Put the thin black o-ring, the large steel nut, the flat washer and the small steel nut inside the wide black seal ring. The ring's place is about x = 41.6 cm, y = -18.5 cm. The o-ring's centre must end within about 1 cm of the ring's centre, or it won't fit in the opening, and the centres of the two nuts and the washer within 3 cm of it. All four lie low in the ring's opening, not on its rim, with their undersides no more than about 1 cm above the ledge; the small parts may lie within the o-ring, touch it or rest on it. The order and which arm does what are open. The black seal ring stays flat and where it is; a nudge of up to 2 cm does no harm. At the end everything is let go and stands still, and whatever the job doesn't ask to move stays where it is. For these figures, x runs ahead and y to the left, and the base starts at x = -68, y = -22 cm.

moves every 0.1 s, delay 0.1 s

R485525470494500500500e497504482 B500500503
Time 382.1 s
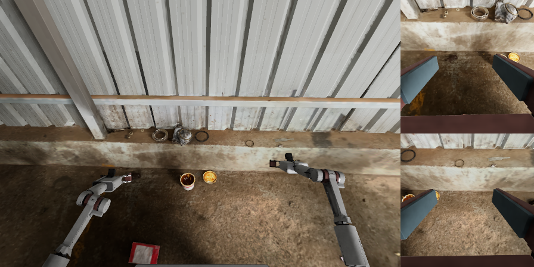C545 R604702398499570571600501500078e609655252 L407708384500568573600501500078e400656237 E500545

R456574399481500500500e492508441 L502498502
R464560416485499500500e494506451 L502498502
R462555401484499499500e494501444
R462552391483501499500e493499440
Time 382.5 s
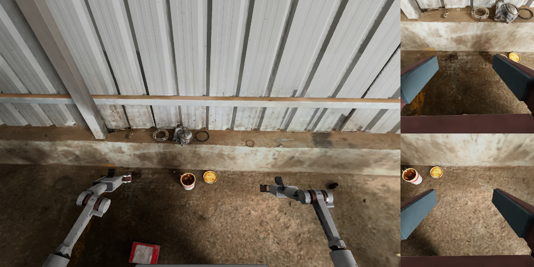C545 R590723368499582557600501499078e607656238 L407708384500568573600501500078e400656237 E500545

R477529438491499500500e496498465
R496507485
R502502498
R502502498
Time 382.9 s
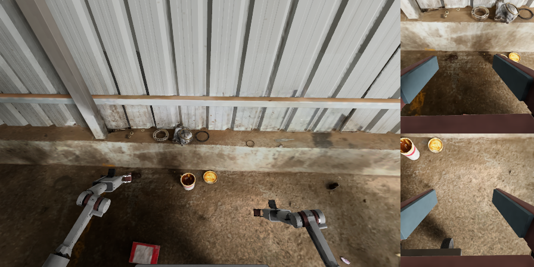C545 R581733347499588547600501499078e605656225 L407708384500568573600501500078e400656237 E500545

R502502497
R501501498
R501501499
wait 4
L495507495498501500500e490499499
L483525483493502499500e464495498
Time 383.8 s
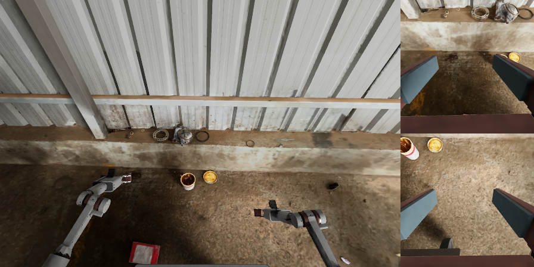C545 R582733346500588547600501499078e605656225 L407709383500568573600500499078e398656237 E500545

L465542467487503499500e436487497
L447551453482502501500e419477498
L438547448481500502500e420469500
L439535452483500503500e432468502
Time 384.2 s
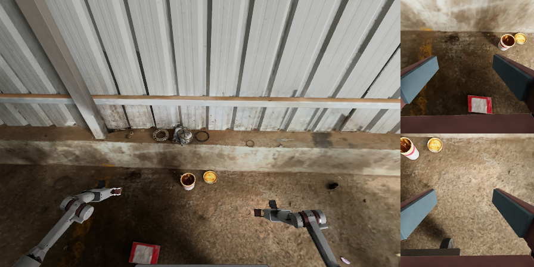C545 R582733346500588547600501499078e605656225 L391726369503582558600498497078e375650237 E500545

L457520467489500503500e457476502
L481506488496500502500e483490501
L496501498
hold
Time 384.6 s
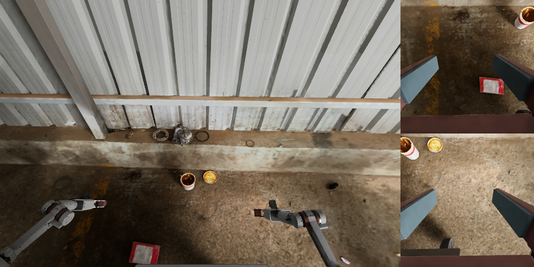C545 R582733346500588547600501499078e605656225 L376733357500589546600501498078e358641238 E500545

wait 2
B505500499
B510500499
B515500499
B518500499
B519500500
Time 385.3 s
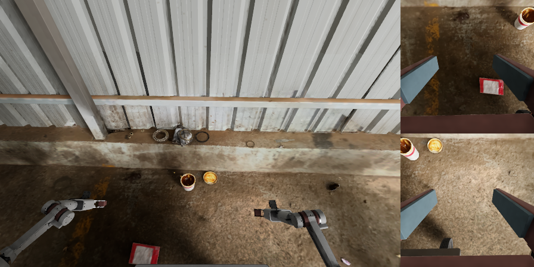C545 R582733347500588547600501499078e605656226 L376733358500589546600501498078e358641238 E500545

B519500500
B519500500
B519500499
B519500499
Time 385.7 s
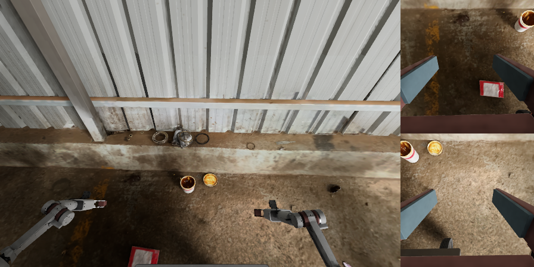C545 R579733346499588547600501499078e602656225 L373733357500589546600501498078e355641237 E500545

B519500499
B519500499
B519500499
B519500499
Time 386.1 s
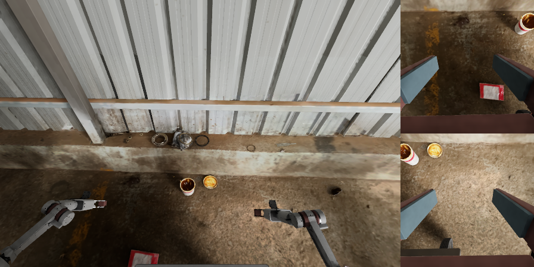C546 R577731347499588547600501499078e600654226 L370731357500589546600501498078e353639237 E500545

B519500499
B519500499
B519500499
B520500499
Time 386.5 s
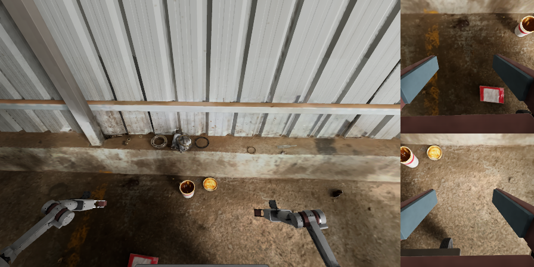C546 R575733347500588547600501498078e598656225 L369733359500589546600501497078e351641239 E500545

B520500499
B520500499
B519500499
B519500499
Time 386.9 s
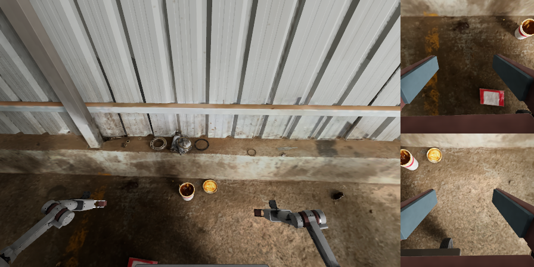C545 R575731347499588547600501499078e598654226 L369731357500589546600501498078e351639237 E500545

B519499500
B519499500
B519499499
B519499499
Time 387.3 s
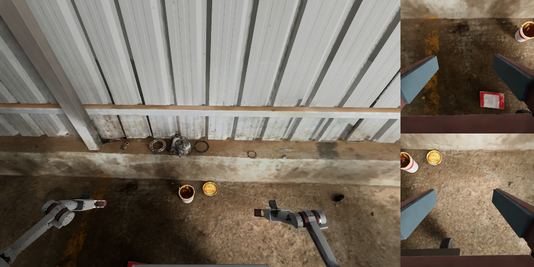C545 R578732346500588547600501499078e601655224 L372732357500589546600501498078e354640237 E500545

B519500499
B519500499
B519500499
B519499499
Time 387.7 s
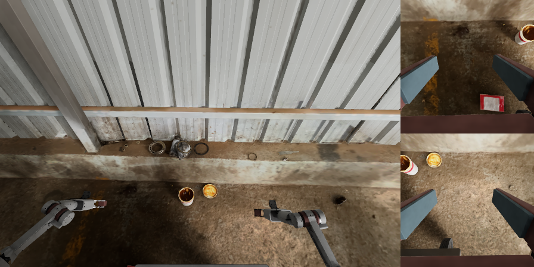C546 R577732346499588547600501500078e601655224 L371732355500589546600501498078e353640235 E500545

B519499499
B519499499
B519499499
B519500499
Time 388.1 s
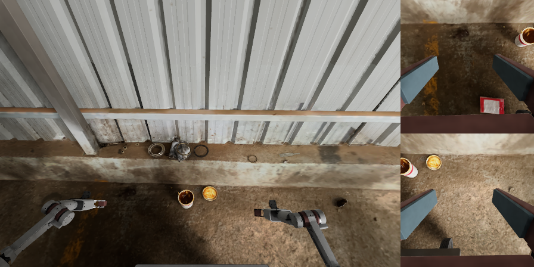C545 R578733347499588547600501501078e604656226 L372733355499589546600501500078e356641234 E500545

B519500499
B520500499
B520499499
B520499499
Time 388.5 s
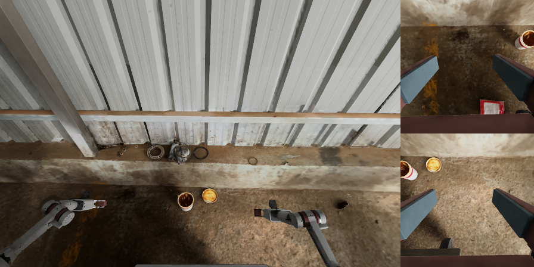C547 R578736345499588547600501500078e603659224 L371736353499589546600501499078e355644233 E500545

B519499499
B519499499
B519500500
B519500499
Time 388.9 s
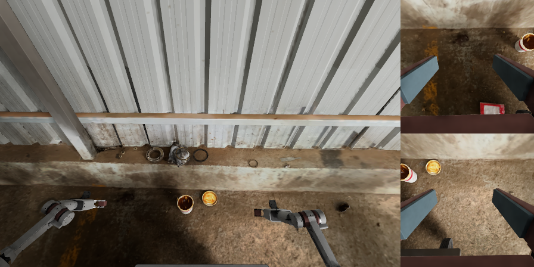C546 R578732343499588547600501499078e601655222 L372732354500589546600501498078e354640234 E500545

B519500499
B519499499
B519499499
B519499499
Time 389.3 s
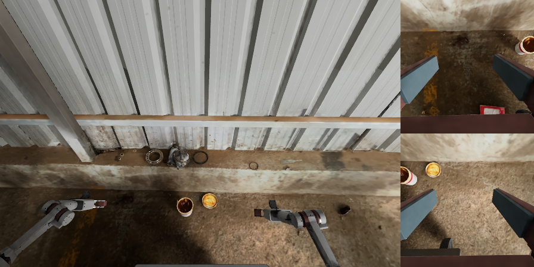C545 R576729348499588547600501499078e600652226 L370729358500589546600501498078e352637238 E500545

B519499499
B519499499
B519500499
B519500499
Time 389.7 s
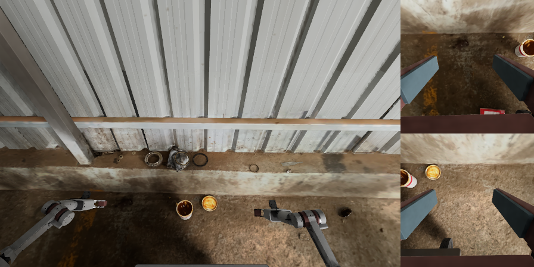C545 R577731345500588547600501498078e600654223 L371731357500589546600501497078e352640237 E500545

B520500499
B520499500
B520499499
B519499499
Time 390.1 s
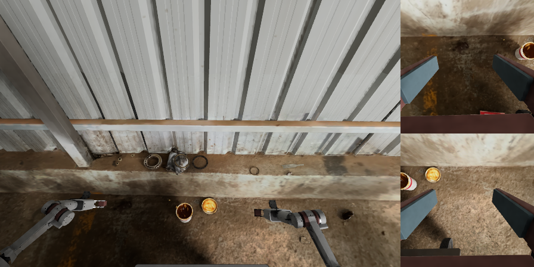C545 R582732347500588547600501499078e605655225 L376732358500589546600501498078e358640238 E500545

B519499499
B519499499
B519500499
B519500499
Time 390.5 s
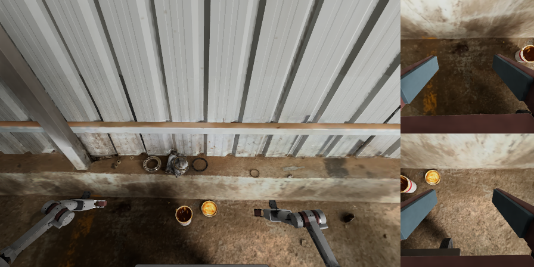C545 R579729341500588547600501499078e602652220 L373729353500589546600501498078e355638233 E500545

B519500499
B519499499
B519499499
B519499500
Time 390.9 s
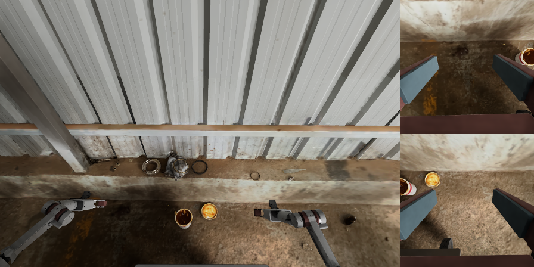C546 R577733346499588547600501500078e601656224 L371733356500589546600501498078e353641235 E500545

B519499499
B519499499
B519499499
B520500499
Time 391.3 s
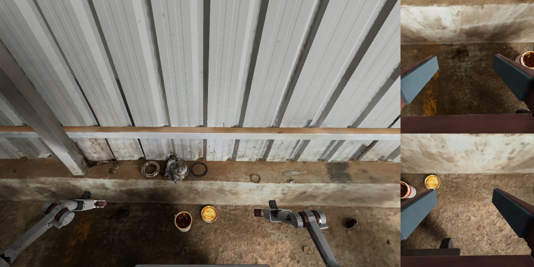C546 R575734348500588547600501499078e598657227 L369734360500589546600501498078e351642240 E500545

B520500499
B520500499
B519499499
B519499499
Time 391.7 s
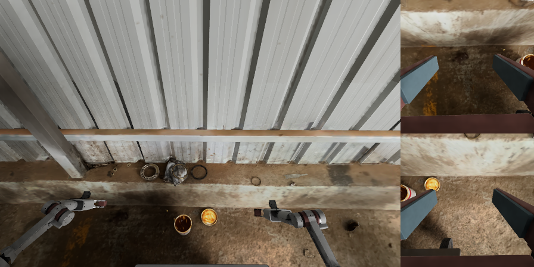C546 R573733345499588547600501499078e596656224 L366733356500589546600501498078e349641236 E500545

B519499499
B519499500
B519499499
B519499499
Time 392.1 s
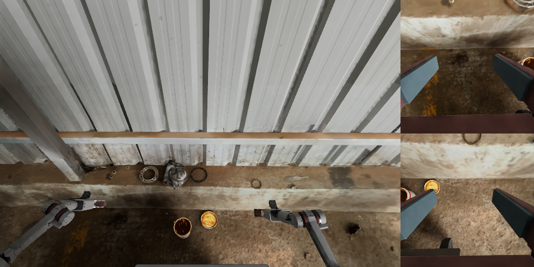C546 R572730343499588547600501499078e595653222 L366730354500589546600501498078e348639234 E500545

B519500499
B519500499
B519500499
B519499499
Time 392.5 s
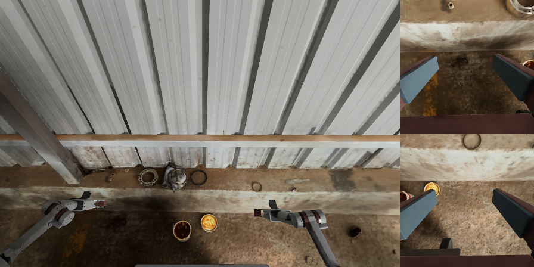C546 R574735348499588547600501500078e599658227 L368735356499589546600501499078e351643236 E500545

B519499499
B519499499
B519499499
B520499499
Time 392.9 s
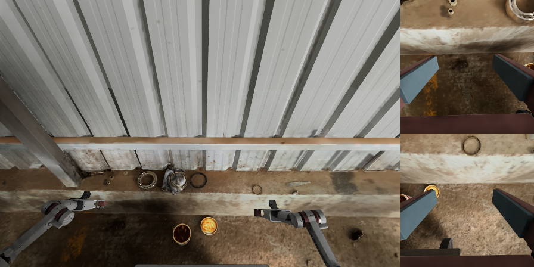C546 R576733344500588547600501499078e599656223 L370733355500589546600501498078e352641235 E500545

B520499500
B520500500
B519500499
B519500499
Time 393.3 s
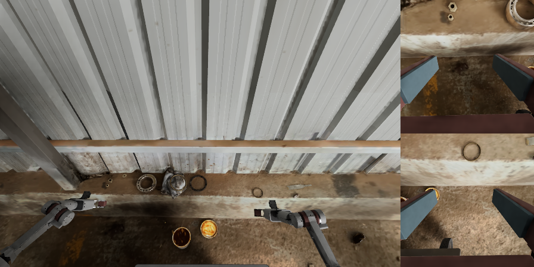C545 R574734346500588547600501499078e597657224 L368734358500589546600501497078e350642238 E500545

B519499499
B519499499
B519499499
B519499499
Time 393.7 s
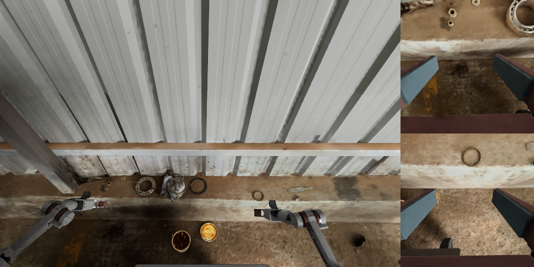C545 R575733348499588547600501500078e599656227 L369733358500589546600501499078e352641237 E500545

B519499499
B519499499
B519499499
B519500499
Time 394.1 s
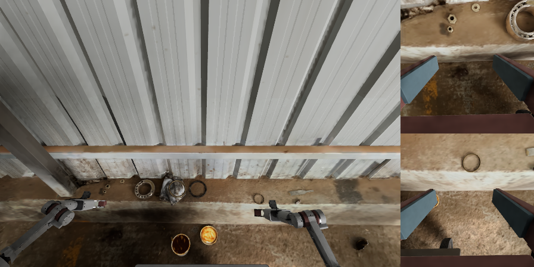C545 R575727344499588547600501500078e599650223 L369727353500589546600501499078e352635233 E500545

B519500499
B519500499
B520499499
B520499499
